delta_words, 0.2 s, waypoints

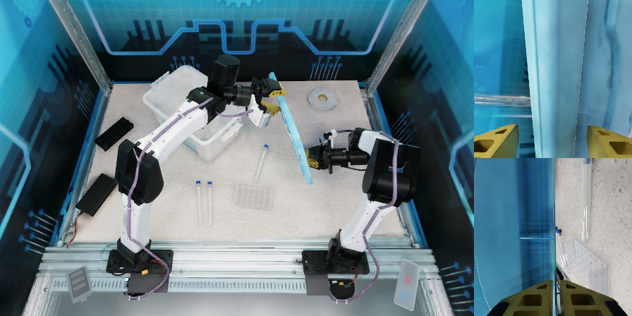R 226 838 484, -94 32 15, 29 94 -18, 2. L 121 630 554, 97 24 6, -22 94 -25, 46. Camera 953, 0 87 50, 100 0 0

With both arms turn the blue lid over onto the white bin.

R right 0 tipaway 0 close 2 L right 2 down 1 away 4 ccw 1 close 1
